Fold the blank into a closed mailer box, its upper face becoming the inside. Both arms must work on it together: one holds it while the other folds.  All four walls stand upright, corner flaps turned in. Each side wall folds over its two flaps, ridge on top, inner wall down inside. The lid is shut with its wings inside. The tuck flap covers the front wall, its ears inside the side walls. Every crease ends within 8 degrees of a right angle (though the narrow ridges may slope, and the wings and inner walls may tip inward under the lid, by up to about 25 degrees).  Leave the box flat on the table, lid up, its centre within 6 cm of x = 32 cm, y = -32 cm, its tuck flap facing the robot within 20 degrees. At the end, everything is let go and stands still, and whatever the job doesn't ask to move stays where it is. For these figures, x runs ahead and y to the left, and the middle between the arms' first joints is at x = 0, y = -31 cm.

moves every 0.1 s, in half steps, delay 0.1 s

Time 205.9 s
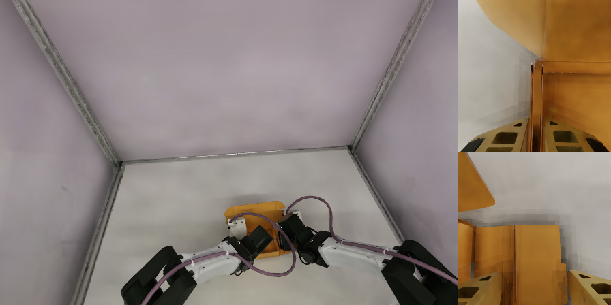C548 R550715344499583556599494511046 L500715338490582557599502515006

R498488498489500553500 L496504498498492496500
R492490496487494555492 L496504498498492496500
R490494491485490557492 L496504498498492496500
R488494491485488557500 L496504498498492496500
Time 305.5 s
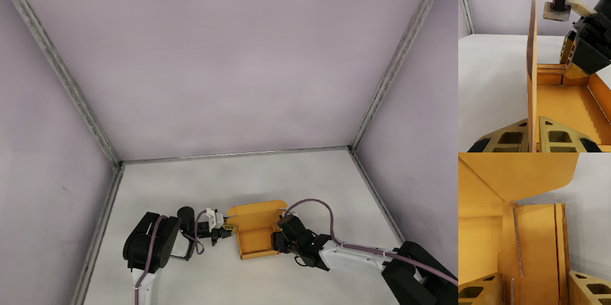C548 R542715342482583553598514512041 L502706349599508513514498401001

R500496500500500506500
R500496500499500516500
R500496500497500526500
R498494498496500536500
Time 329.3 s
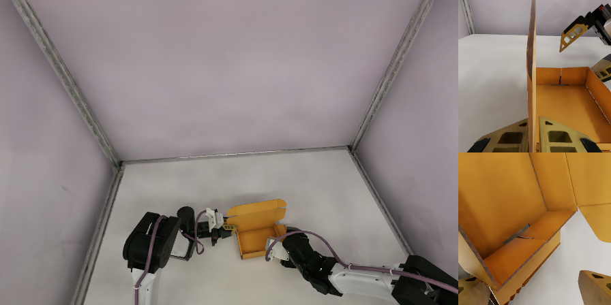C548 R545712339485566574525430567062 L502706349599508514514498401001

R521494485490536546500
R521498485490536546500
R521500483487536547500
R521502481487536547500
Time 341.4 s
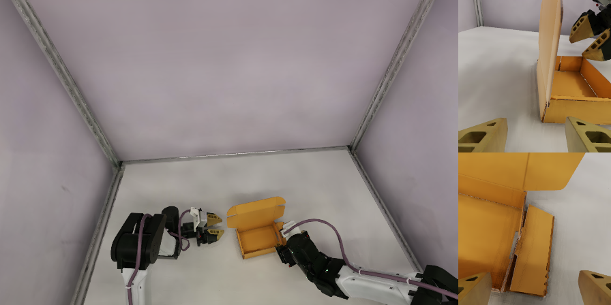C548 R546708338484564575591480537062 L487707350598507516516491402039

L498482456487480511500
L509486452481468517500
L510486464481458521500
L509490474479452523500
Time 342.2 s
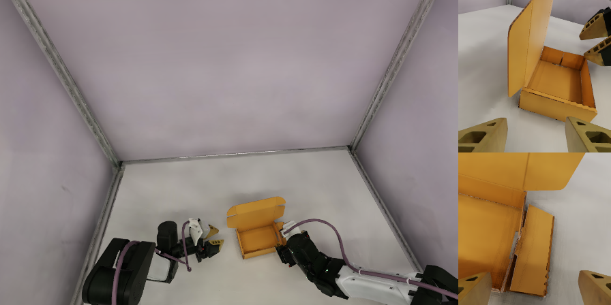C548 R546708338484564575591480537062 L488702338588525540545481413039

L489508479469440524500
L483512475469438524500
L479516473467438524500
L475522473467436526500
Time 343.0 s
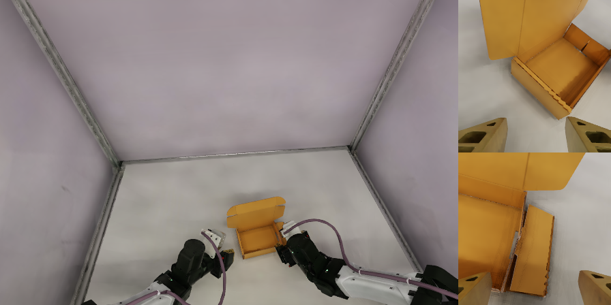C548 R546708338484564575591480537062 L493702328559553561579476444039

L487494513479432527500
L487498517479432527500
L485510513476432529500
L481514509476434531500
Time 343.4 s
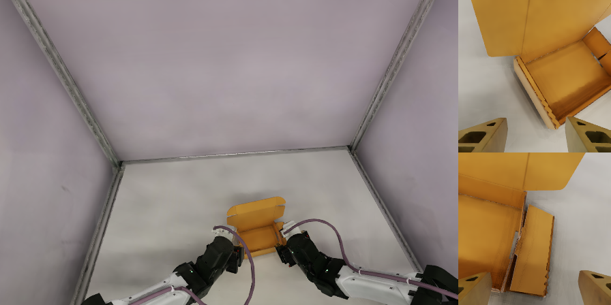C548 R546708338484564575591480537062 L498700329538566565592478468039

L482510507478436531500
L482504505478438533500
L480504501478440533500
L482506505484452529500
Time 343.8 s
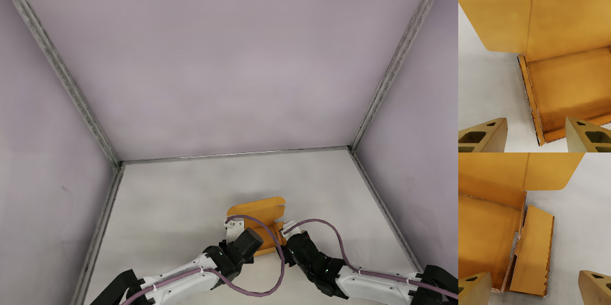C548 R546708338484564575591480537062 L503702332514578561599485496039

L478510505490464528500
L476512505495476524500
L480506505499484522500
L486500507501488518500
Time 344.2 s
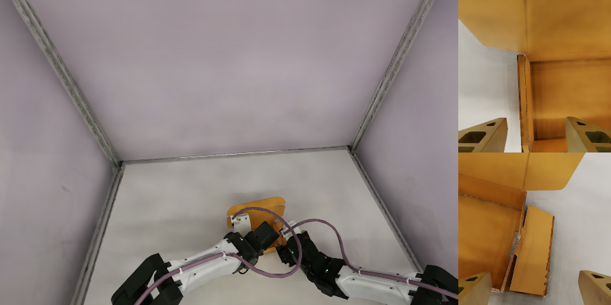C548 R546708338484564575591480537062 L506704335498584555599493515039

L484494505503490516500
L480496503503494514500
L476502503505496514500
L476502501505496514500
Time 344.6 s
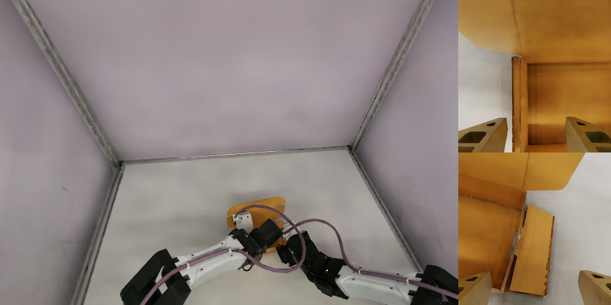C548 R546708338484564575591480537062 L508705336495584553598494519039

L474508503505496516500
L474510505505496516500
L474508505505496514500
L476502505505496512500
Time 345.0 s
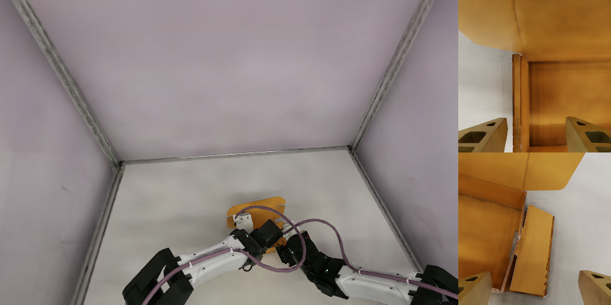C548 R546708338484564575591480537062 L507707336493585552598496519039

L476498505507496512500
L476498505507498512500
L476498505507498512500
L476498505507496512500
L478498503505498512500
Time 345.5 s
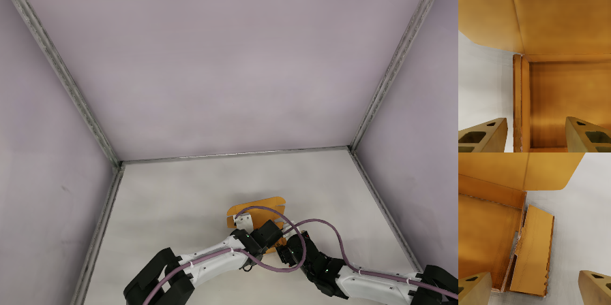C548 R546708338484564575591480537062 L507707336492584553598496520039

L480500501503498510500
L484502497502500508500
L490502495
L494500496
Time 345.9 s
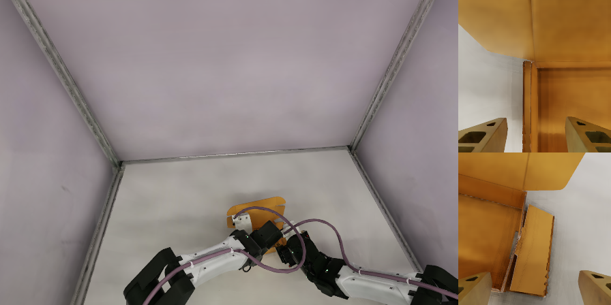C548 R546708338484564575591480537062 L505707337489583555598499521039

hold
hold
hold
L494510502
L490518503
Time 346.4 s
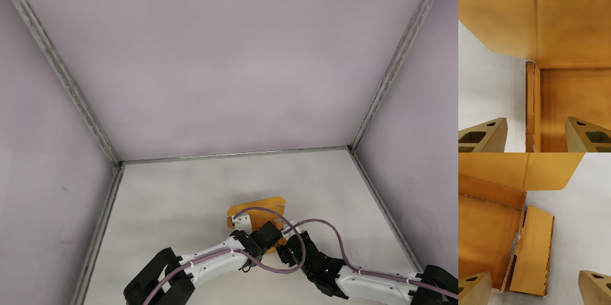C548 R546708338484564575591480537062 L504707337488582555598500521039

L490520503
L500518508
L507514512502498492500
L509516513502498492500
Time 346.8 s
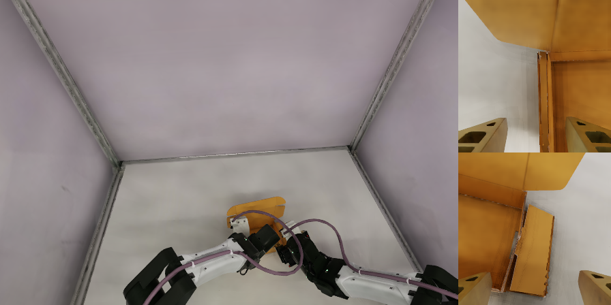C548 R546708338484564575591480537062 L502710335486583554598504520039

L509520511502498492500
L507526510500498494500
L507528510
L507524510
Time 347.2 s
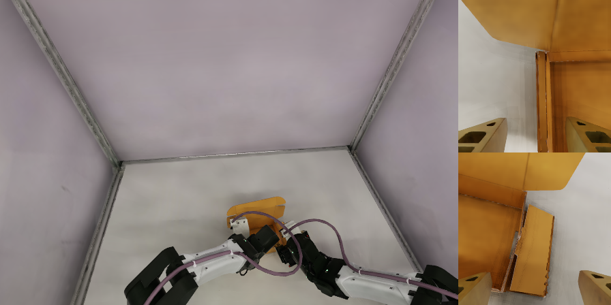C548 R546708338484564575591480537062 L502712336487583555598503520039

L508516508500500494485
L508512506500500494485
L508508508500500494491
L508508508
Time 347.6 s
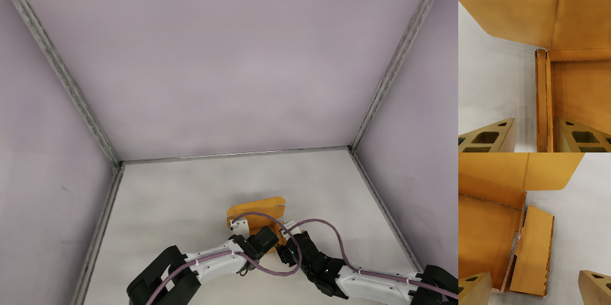C548 R546708338484564575591480537062 L502714336487583555598503520025

L508508506
L508508506
L508508504500500496491
L506508502498500496491
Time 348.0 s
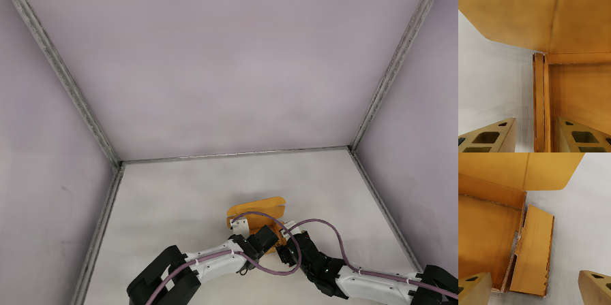C548 R546708338484564575591480537062 L502714337487582555598502520025

L504506500498500498495
L502504498
hold
hold
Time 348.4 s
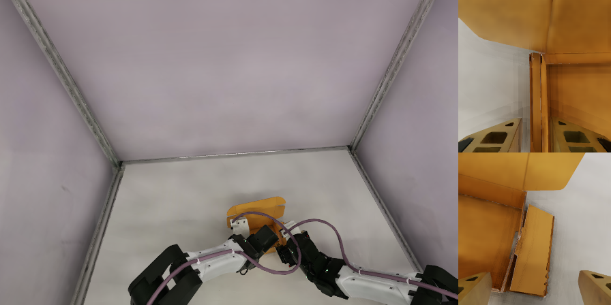C548 R546708338484564575591480537062 L503715337488583555598501520017

hold
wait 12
L500500500500500500495
L502500500500500500495
L502500500500500500494
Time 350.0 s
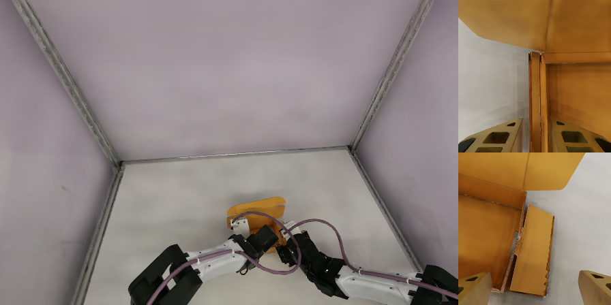C548 R546708338484564575591480537062 L503715337488583555598501520014

hold
hold
hold
hold
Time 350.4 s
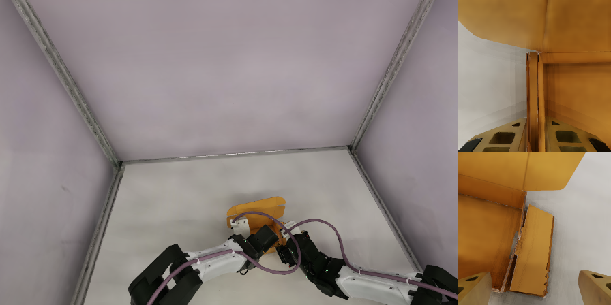C548 R546708338484564575591480537062 L503715337489583555598500520009

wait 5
L500502502
R502494496
R500484496
R513474483
R524464467
R530474470504484494492
R519468489516470497492
R507466510524458497500
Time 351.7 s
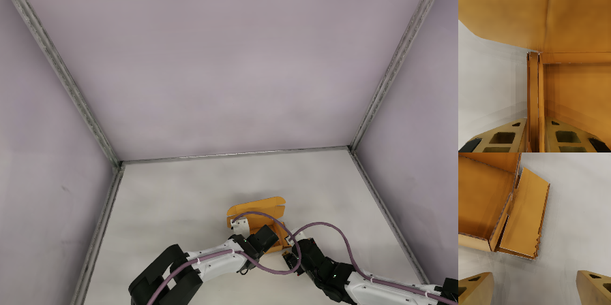C548 R553712330487572569587475542057 L503715337489583555598500520009

R499458524530452500500
R476436537543436484500
R457420546554424469500
R455418548559416451500
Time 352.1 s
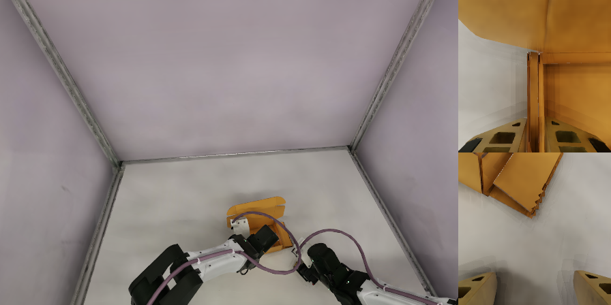C548 R559717326481575563571466562054 L503715337488583555598500520009

R461422548559414441500
R467424546562416435500
R474428543562416431500
R468434544553442453500
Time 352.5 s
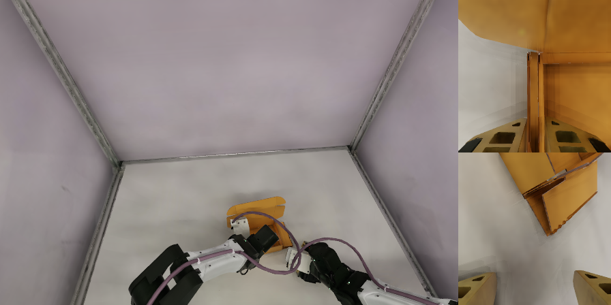C548 R556716327475573564524441577054 L503715337488583555598500520009

R459440546541464476500
R455442548534484496500
R461440548530494504500
R461438548530500510500
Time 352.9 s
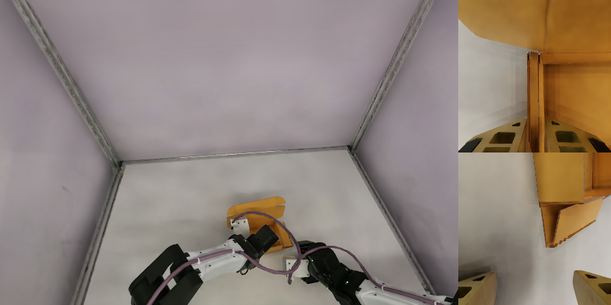C548 R554715328474572564496433574054 L503715337488583555598500520009

R500500500500500500500 L500500500
R500500500
R510492501
R508494500
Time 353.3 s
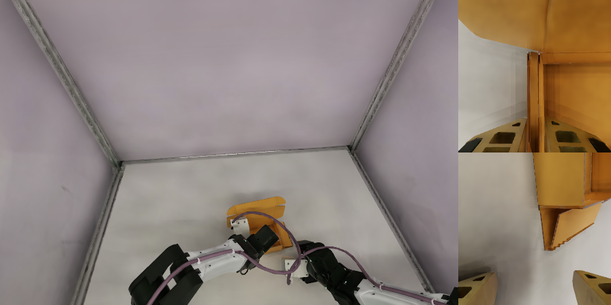C548 R554715328475572565495432573053 L503715337488583555598500520009

R508490498
R508484498
R506476498
R504468502
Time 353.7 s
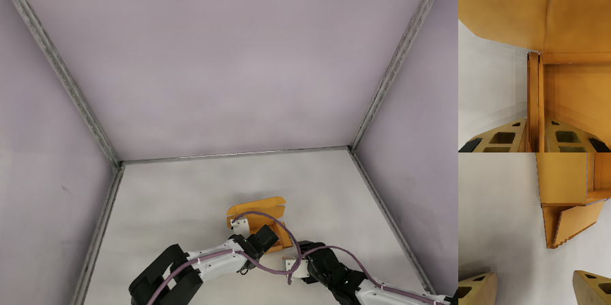C548 R555715327474573564495433574053 L503715337488583555598500520009

R500464506
R495458512506500504500
R493450516510500507500
R489444519510500507500
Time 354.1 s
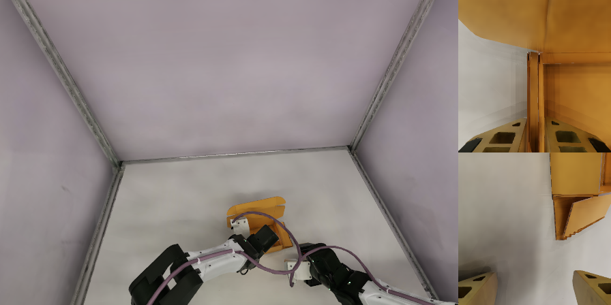C548 R556716325476575561493436576053 L503715337488583555598500520009

R487438523512502509500
R483440527513502511500
R480438533517502513500
R478438535519502515500
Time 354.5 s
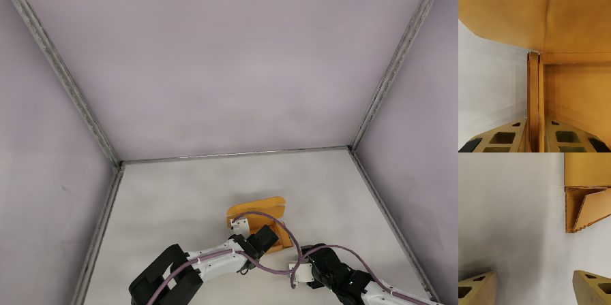C548 R558716323479579558491439579053 L503715337488583555598500520009

R476438537519502515500
R476438537519502515500
R476438537519502515500
R476440537521502515500
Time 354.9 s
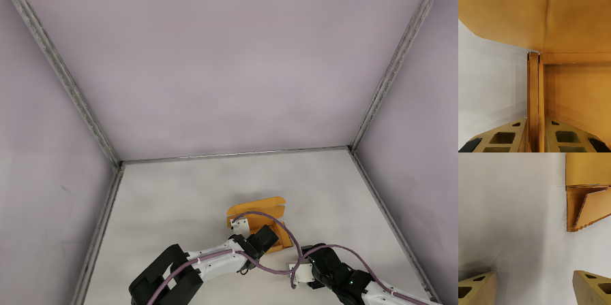C548 R558715323479579558491439579053 L503715337488583555598500520009

R478450533517500513500
R487468523512500509500
R491480516508500506500
R491486512508500504500
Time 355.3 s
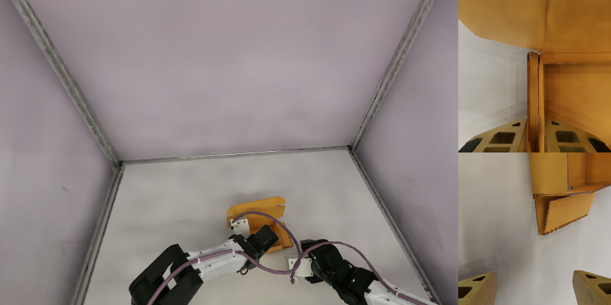C548 R556710326476575562494435576053 L503715337488583555598500520009

R492490508506498504500
R494492506
R496496502
hold
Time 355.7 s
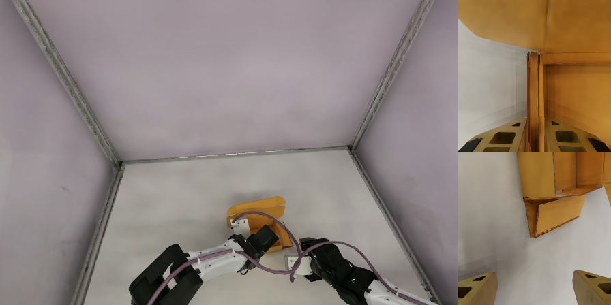C548 R556709327475573564495433574053 L503715337488583555598500520008

hold
hold
hold
R500504498
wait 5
R496504502502500500489
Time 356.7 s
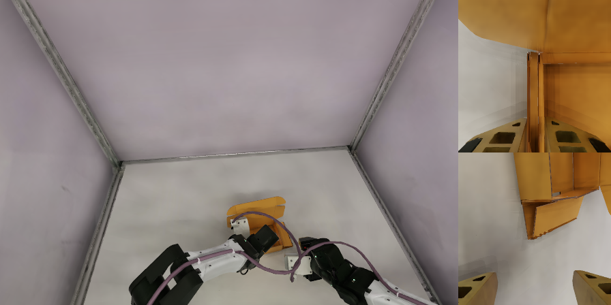C548 R555708327474572564495432574053 L503715337488583555598500520008

R490506505504500500489
R485508509506500500493
R483512509506500498500
R483512509506500498500
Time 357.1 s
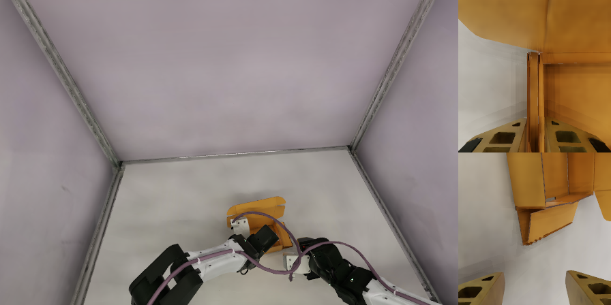C548 R553708329472570566495431572043 L503715337488583555598500520008

R487512511508502498500
R489510511508504498500
R491510512508506496500
R496510508506506496500
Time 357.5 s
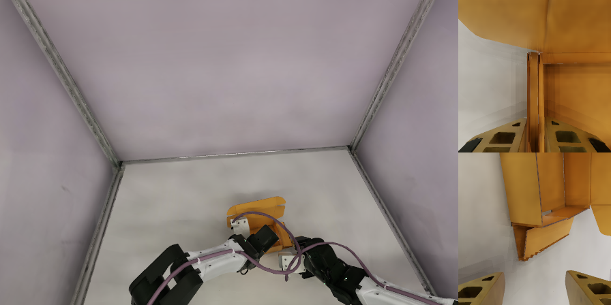C548 R550708330470568567494429570042 L503715337488583555598500520008

R497512510506506498500
R497510512508506498500
R498510508506506498500
R502510504504506496500
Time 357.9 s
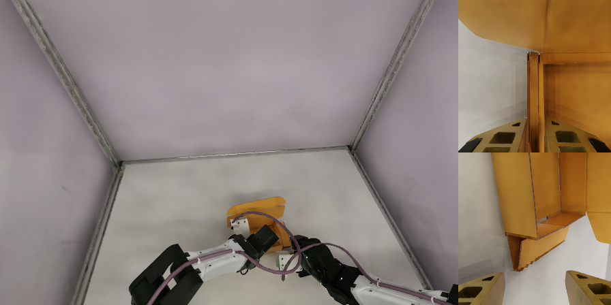C548 R547709332470566569494426568042 L503715337488583555598500520008

R506510500502506496500
R510512499500506496500
R510514499500506496500
R510514497500506496500
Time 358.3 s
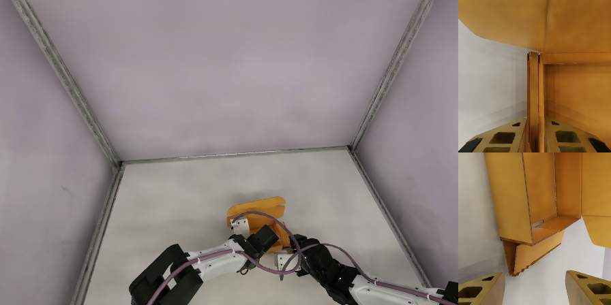C548 R547708333470564570495425566042 L503715337488583555598500520008

R510514497498506496500
R510510495
R506506498
R504506496
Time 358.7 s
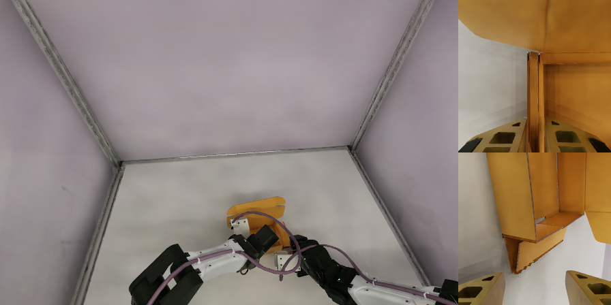C548 R548709333472564571495425566042 L503715337488583555598500520008

R502506496
R502504496
hold
hold
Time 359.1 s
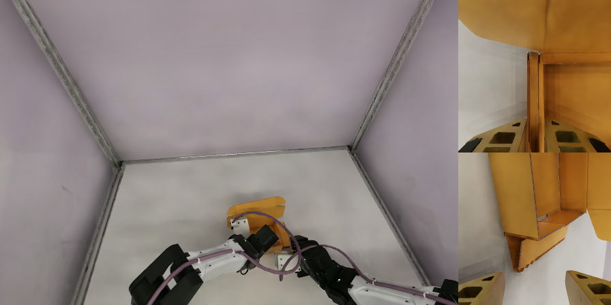C548 R548710332473565571496425566042 L503715337488583555598500520008

R498504506
R493506512
R489506517
R483498525
R476486533508498506500
R470480538510498509500
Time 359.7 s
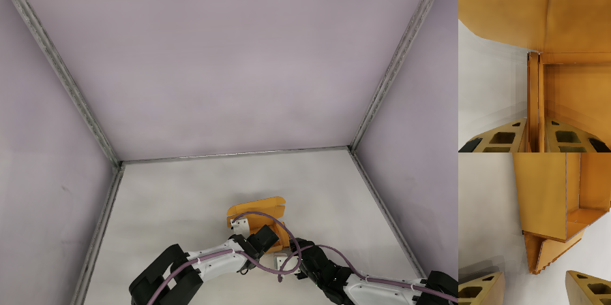C548 R549715332475569568492429570042 L503715337488583555598500520008

R470478540510498509500
R472476541510498509500
R480478533510498509500
R482480531508498506500
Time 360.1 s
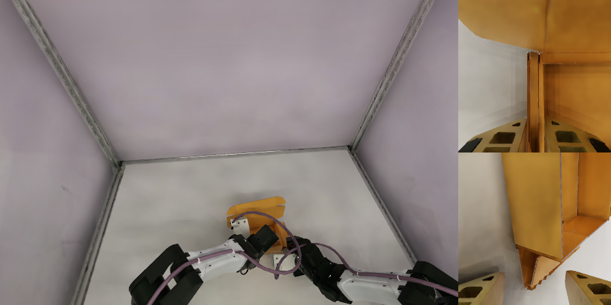C548 R546716334475568569493428569042 L503715337488583555598500520008

R484484529506498506500
R484486529506496504500
R486488529506496504500
R487490525504496504500
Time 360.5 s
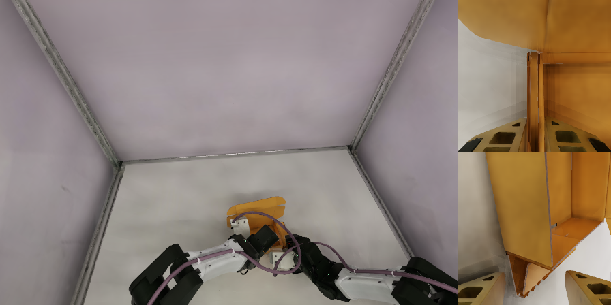C548 R546715336475567570494427568042 L503715337488583555598500520008

R487492523
R487492519
R487492515
R489494513
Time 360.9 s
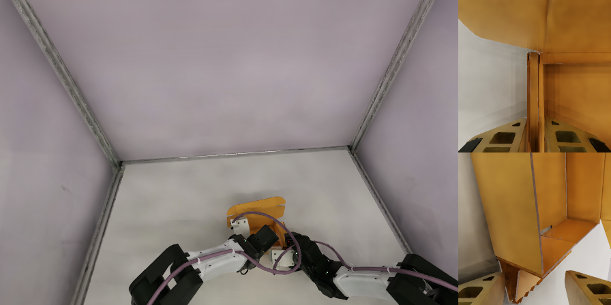C548 R545715338474565571495426567042 L503715337488583555598500520008

R489492513
R489492513
R491494510
R494494506
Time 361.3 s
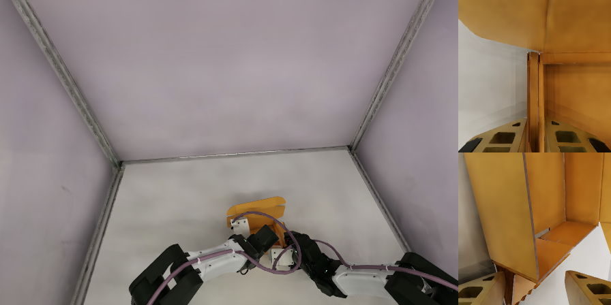C548 R545715339474566571495426567042 L503715337488583555598500520008

R494494504
R496494504
R498494504
hold
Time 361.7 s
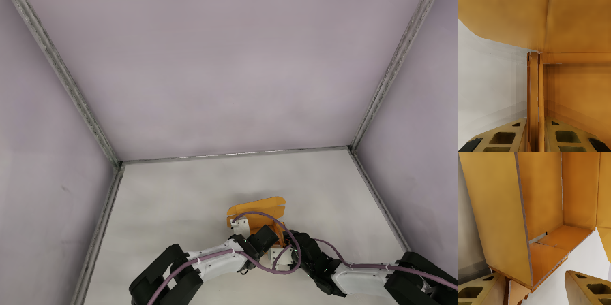C548 R544715339472565570494426567042 L503715337488583555598500520008

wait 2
R502500502
R502500504
R502500506
R500500506
R502500506498506506500
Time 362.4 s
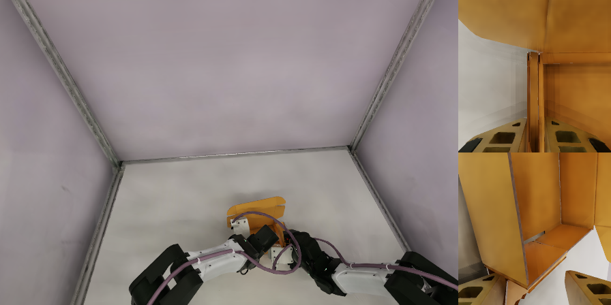C548 R544714340472565571495426567042 L503715337488583555598500520008

R504498504495512514500
R506496502491522524500
R508494502488528531500
R512492501486532537505
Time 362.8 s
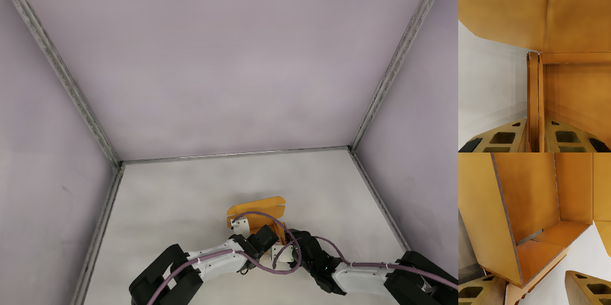C548 R545714341473565571502427568042 L503715337489583555598500520008

R514490501484536541505
R516490497484536543505
R516492493482538545500
R519494491482536543500
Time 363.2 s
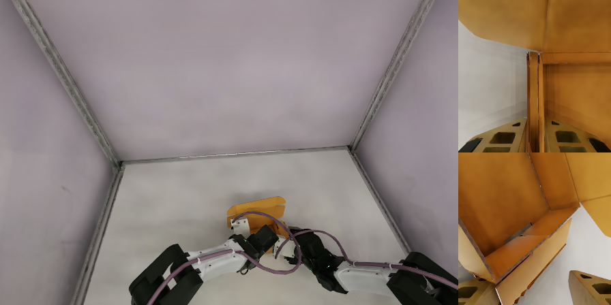C548 R547713342473565571526433570048 L503715337489583555598500520008

R521498489482536541500
R517504485484526529500
R513508483487516517500
R509512480491508510500
